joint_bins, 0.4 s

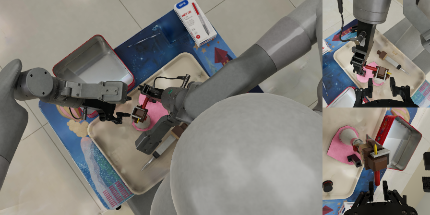R joints 44 34 -97 -121 -45 61 54, 291 -20 201, 45 18 -87, 74 47 48, 18. L joints -73 40 103 -88 -32 -7 -65, 289 55 268, -44 -52 -73, -78 63 2, 34. Camera 107 74 1241, 13 -9 -99, -59 -81 0

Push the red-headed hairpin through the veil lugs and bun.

120 136 139 127 122 116 131 63 128 128 128 128 128 128 128 120
